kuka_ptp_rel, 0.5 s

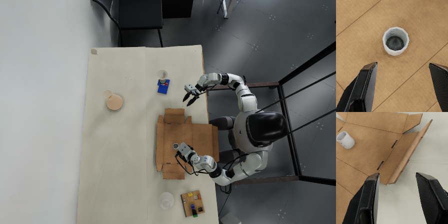R joints -1 -55 -23 -12 57 55 41, 278 -226 104, 68 56 -47, 42 -83 -37, 35. L joints -57 31 -24 -13 -27 91 -24, 332 43 77, 35 -46 -82, -76 -65 3, 51. Camera 417 89 1143, -2 -25 -97, -100 10 0

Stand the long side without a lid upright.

R: PTP_REL {A1 -16.80, A2 3.47, A3 1.79, A4 10.67, A5 10.42, A6 19.77, A7 -19.78}
R: GRIP(34.7)
L: PTP_REL {A1 -3.01, A2 -1.29, A3 -1.92, A4 4.94, A5 -4.95, A6 -0.21, A7 5.50}
L: GRIP(49.6)
